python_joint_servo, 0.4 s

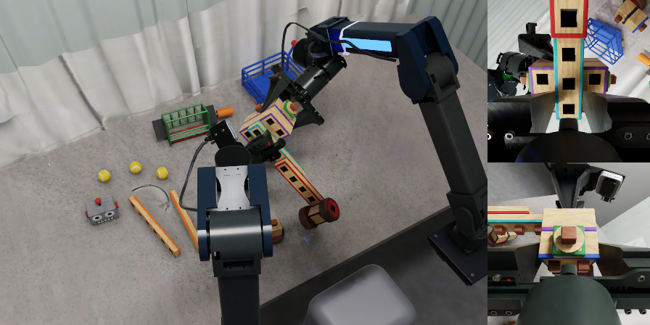R joints 7 134 105 -75 -69 29, 393 -46 252, -20 92 -33, 63 38 68, 63. L joints -26 100 32 57 20 -41, 363 3 253, 65 -73 -22, 41 58 -71, 31. Camera -169 354 1037, 51 -29 -81, -51 -86 -1
right.servo_j([0.119, 2.337, 1.841, -1.309, -1.209, 0.502])
right.gripper.move(0.063)
left.servo_j([-0.456, 1.748, 0.559, 0.990, 0.354, -0.707])
left.gripper.move(0.031)

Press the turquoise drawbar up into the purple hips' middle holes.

right.servo_j([0.118, 2.339, 1.838, -1.304, -1.202, 0.508])
right.gripper.move(0.022)
left.servo_j([-0.453, 1.742, 0.556, 0.977, 0.355, -0.707])
left.gripper.move(0.047)
